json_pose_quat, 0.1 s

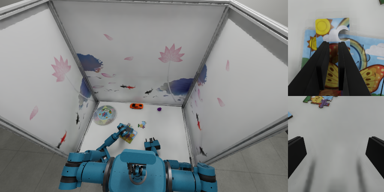R 374 -73 59, 76 19 -63, 25 -97 1, 72. L 481 169 41, 36 -13 -92, -35 -94 0, 10. Camera -83 -29 1294, 65 4 -76, 8 -100 1
{"right": {"position": [0.374, -0.073, 0.059], "rotation": [0.051, -0.895, -0.114, -0.429], "gripper": 0.072}, "left": {"position": [0.481, 0.169, 0.041], "rotation": [0.033, 0.965, -0.177, 0.192], "gripper": 0.010}}

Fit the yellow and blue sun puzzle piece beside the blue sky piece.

{"left": {"position": [0.487, 0.162, 0.044], "rotation": [0.031, 0.966, -0.170, 0.193], "gripper": 0.008}}
